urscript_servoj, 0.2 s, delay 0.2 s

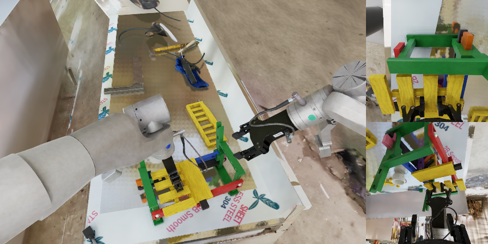R joints 122 57 -102 -96 -111 -44 -57, 436 -115 253, 18 65 -74, -97 23 -3, 51. L joints -127 14 130 -77 102 -49 58, 442 44 116, -5 -18 -98, 97 22 -9, 21. Camera 121 71 694, 68 -10 -73, -15 -99 0
servoj([2.1236, 0.9984, -1.7829, -1.6671, -1.9344, -0.7747, -0.9936]) # right
rq_move(68) # right
servoj([-2.2239, 0.2424, 2.2640, -1.3422, 1.7745, -0.8593, 1.0129]) # left
rq_move(178) # left

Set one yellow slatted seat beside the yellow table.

rq_move(65) # right
servoj([-2.2197, 0.2483, 2.2658, -1.3478, 1.7777, -0.8516, 1.0074]) # left
rq_move(255) # left
